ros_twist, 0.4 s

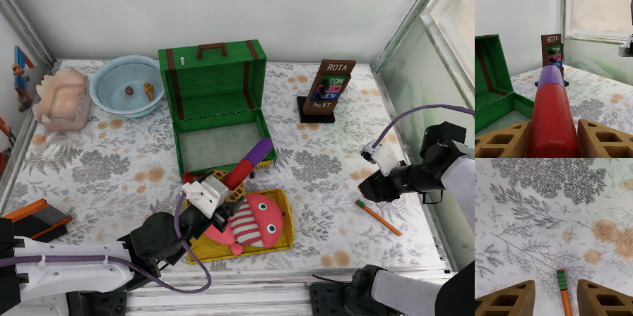R 246 -364 100, 28 23 -93, 55 -84 -4, 29. L 220 -26 191, 73 -68 1, -68 -73 0, 32. Camera -5 1 702, 48 -7 -88, -4 -100 6

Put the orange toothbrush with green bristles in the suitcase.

right_twist: {linear: {x: -0.034, y: -0.049, z: -0.044}, angular: {x: -0.09, y: -0.02, z: 0.22}}
right_gripper: {position: 0.029}
left_twist: {linear: {x: -0.002, y: -0.002, z: -0.005}, angular: {x: 0.02, y: 0.01, z: -0.02}}
left_gripper: {position: 0.000}
